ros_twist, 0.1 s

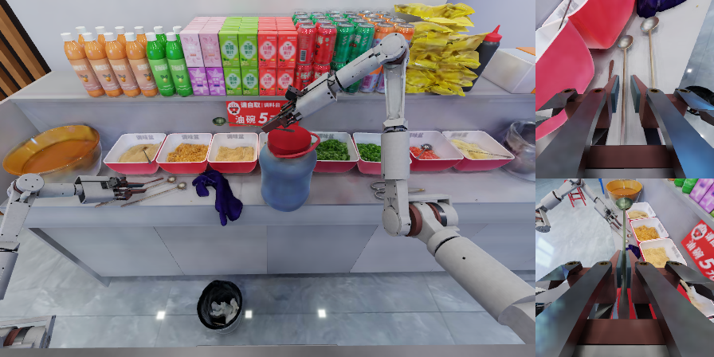R 648 -7 1144, 15 74 -65, 98 -20 0, 5. L 702 477 842, 60 -50 -62, -80 -46 -39, 17. Base. Head 0 46. Camera 115 -1 1484, 70 -1 -71, -1 -100 0

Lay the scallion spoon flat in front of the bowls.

right_twist: {linear: {x: 0.000, y: 0.000, z: 0.000}, angular: {x: 0.00, y: 0.00, z: 0.00}}
right_gripper: {position: 0.000}
left_twist: {linear: {x: -0.021, y: -0.024, z: 0.081}, angular: {x: 0.00, y: -0.09, z: -0.03}}
left_gripper: {position: 0.018}
cmd_vel: {linear: {x: 0.000, y: 0.000}, angular: {z: 0.00}}
head: {pan: 0.00, tilt: 0.00}
